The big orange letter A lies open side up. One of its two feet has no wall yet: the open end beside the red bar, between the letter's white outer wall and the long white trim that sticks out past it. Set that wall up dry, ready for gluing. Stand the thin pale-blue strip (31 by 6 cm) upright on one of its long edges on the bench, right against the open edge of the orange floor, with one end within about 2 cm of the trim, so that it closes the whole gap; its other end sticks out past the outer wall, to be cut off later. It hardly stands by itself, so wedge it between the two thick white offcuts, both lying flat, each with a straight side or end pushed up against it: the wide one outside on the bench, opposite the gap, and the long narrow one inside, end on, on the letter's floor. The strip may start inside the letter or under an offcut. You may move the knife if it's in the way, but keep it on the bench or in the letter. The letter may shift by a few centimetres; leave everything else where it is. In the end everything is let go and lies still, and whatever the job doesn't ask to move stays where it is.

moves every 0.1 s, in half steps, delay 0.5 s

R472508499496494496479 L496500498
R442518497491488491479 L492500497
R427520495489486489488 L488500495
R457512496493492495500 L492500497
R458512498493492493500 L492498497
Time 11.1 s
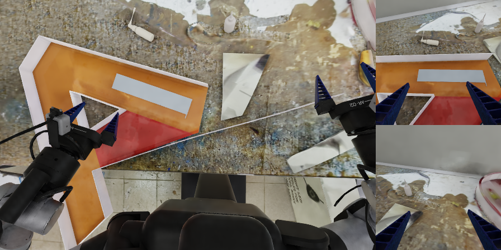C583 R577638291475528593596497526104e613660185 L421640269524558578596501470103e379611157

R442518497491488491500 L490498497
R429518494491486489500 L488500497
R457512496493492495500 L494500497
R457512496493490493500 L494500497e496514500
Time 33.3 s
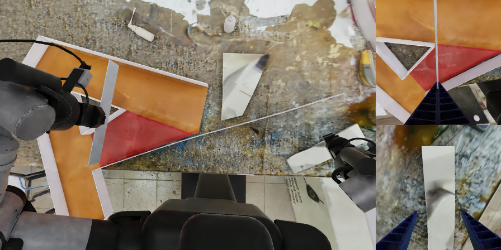C583 R598685236527595515547500412080e607584176 L417647262500600500598500479002e390591209

hold
hold
hold
hold
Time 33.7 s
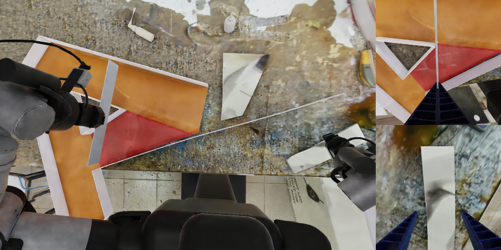C583 R598686236528595514546500411080e607585177 L417647262500600500598500479002e390591209

R500504500500500500508
R500510500500500500508
R500512498500500502505
R500514496
R502512498
R500514498
R500514498
R500514498
R498514498
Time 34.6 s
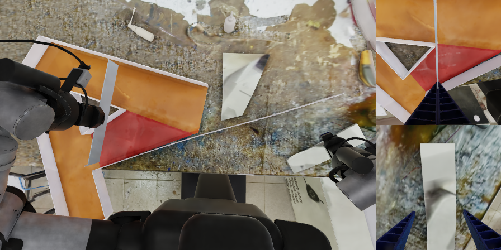C583 R598688235527595515547500412088e608585177 L417647262500600500598500479002e390591209

R498514498
R500512498
R500512498
R500508498
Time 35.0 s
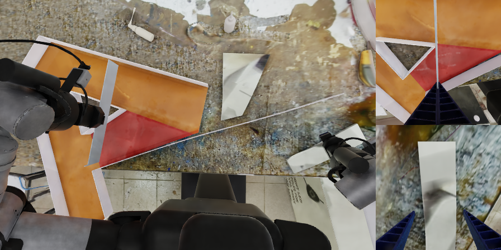C583 R598690235527595515547500412088e609586178 L417647262500600500598500479002e390591209

R498504498
hold
hold
hold
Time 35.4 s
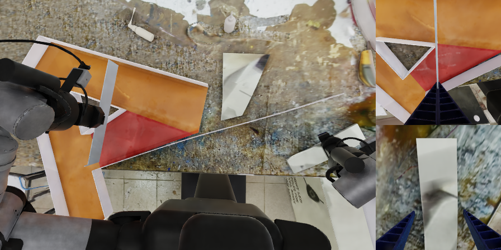C583 R598693235527595515547500412088e609587180 L417647262500600500598500479002e390591209

hold
R500500500498500500460
R500500500498500500460
R502498502500500500460
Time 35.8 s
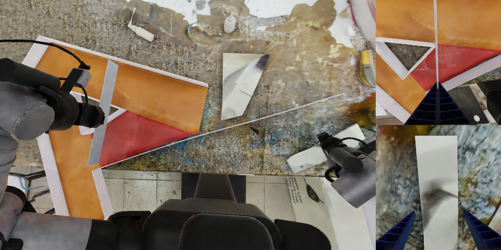C583 R598693235527595514547500411088e610588180 L417647262500600500598500479002e390591209

R502500500500500500460
R502500500500502500460
R500500500500500500460
R499468512502492504490
R498438522503484508490
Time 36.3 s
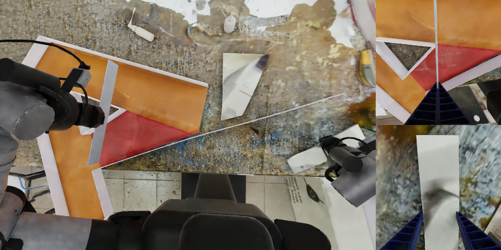C583 R598693235527595514547500412060e610588180 L417647262500600500598500479002e390591209

R504438542509478511490
R501452550512472517490
R502460550510472517490
R503462552510472517490
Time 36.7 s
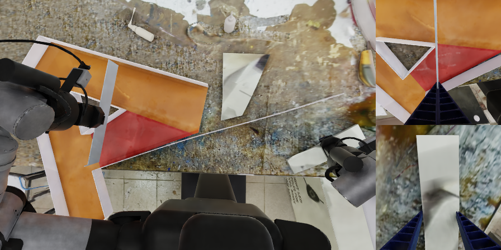C583 R598692235526596514548500412060e609588179 L417647262500600500598500479002e390591209

R499464550510472519490
R501464550510472519490
R498468546510470517490
R498470542510470517490
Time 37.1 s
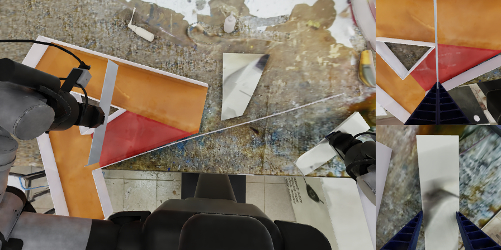C583 R597682242512597522564509423060e607584173 L417647262500600500598500479002e390591209

R493472539508472519490
R489474537508472519490
R485478533508470519490
R483478532508470519490
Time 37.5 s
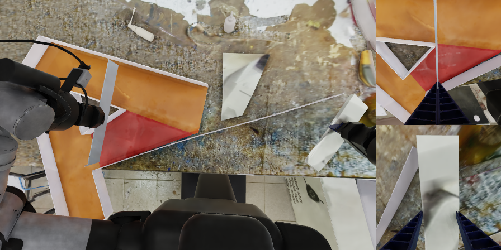C583 R596675252493596528578523441060e610588173 L417647262500600500598500479002e390591209

R473478533509470513490
R465478535509470509490
R449480535510468501490
R441484531510470495490
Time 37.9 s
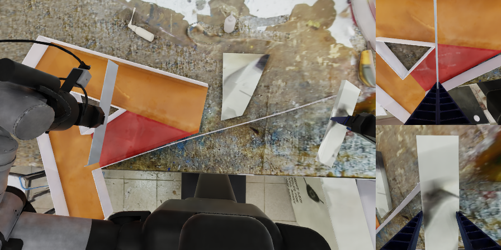C583 R593669259473592529585537463060e613594178 L417647262500600500598500479002e390591209

R450486521508478495490
R447492515506480495490
R435496512508476495490
R429496512508474495490
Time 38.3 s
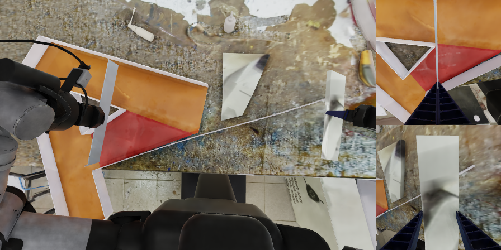C583 R587666265459588526588545485060e616601186 L417647262500600500598500479002e390591209

R431498510508476495490
R426500505508476495490
R424502503508476495490
R454500502504484498490e495522531
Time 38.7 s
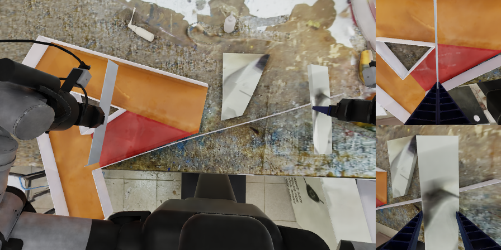C583 R576664269458588523591542502060e617605194 L417647262500600500598500479002e390591209

R456500502504484496490e491524535
R440504505506480495490
R424502503508474495490
R428504502508474495490
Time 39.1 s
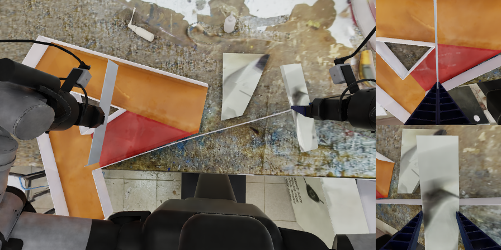C583 R562665271458588520590538520060e615610202 L417647262500600500598500479002e390591209

R428504500508474495490
R430504502507476493490
R428504502507476493490
R428504502505476493490
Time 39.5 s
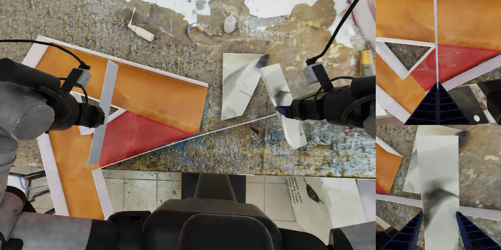C583 R551665272458589518588534534060e613614211 L417647262500600500598500479002e390591209

R430504502505476493490
R430504504508476495490
R430504502508474495490e446514549
R430504502507476493490e442512547
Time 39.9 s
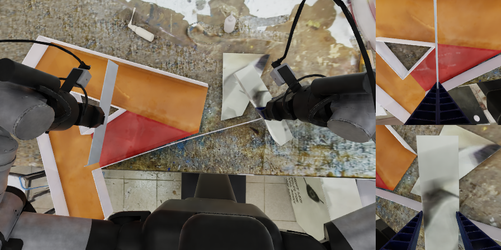C583 R536667272459590515581528551060e606617221 L417647262500600500598500479002e390591209

R428502504508476495490
R430504504508476495490
R432506504505478493490
R430504504505476493490
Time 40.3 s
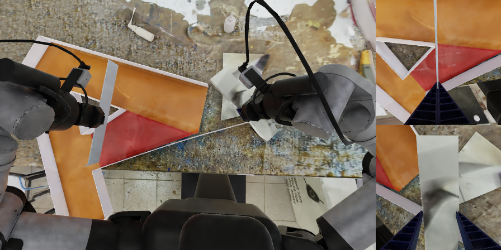C583 R521668273461591512572522566060e597619232 L417647262500600500598500479002e390591209

R430504504507476493490
R432504504507478493490
R430504504506476495490
R430504506506476495490
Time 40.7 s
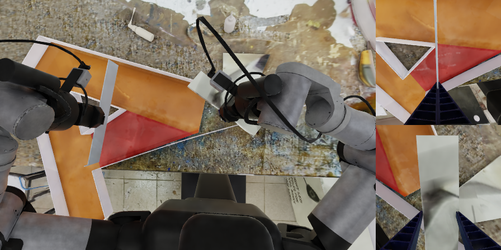C583 R507669274463592510560516579060e584621241 L417647262500600500598500479002e390591209

R432506506507478493490
R432510506507478493490
R430514506507478493490
R432516506507478493490
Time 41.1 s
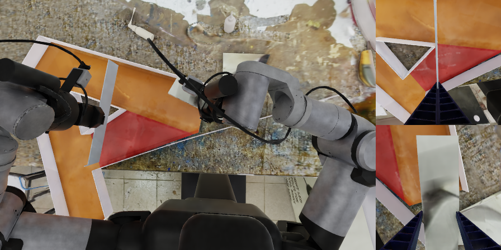C583 R492671274466594508545509589060e570620246 L417647262500600500598500479002e390591209

R438526508504488498490
R445538511
R451542510
R465528507
